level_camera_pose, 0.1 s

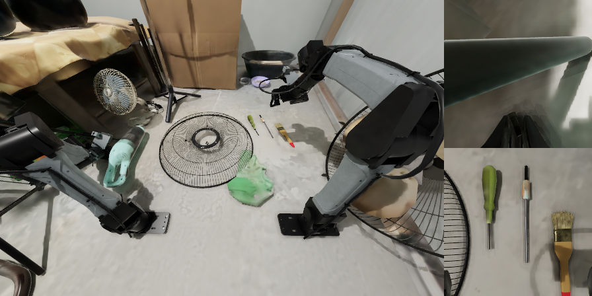R 273 324 522, -11 86 51, 98 0 20, 98. L -648 532 436, -31 53 79, 88 48 2, 11. Camera 548, -1 78 62, 100 1 0
R568581380489586551598500520098 L338633359469553579588548502011

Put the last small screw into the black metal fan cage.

L336634360466553577586551503011
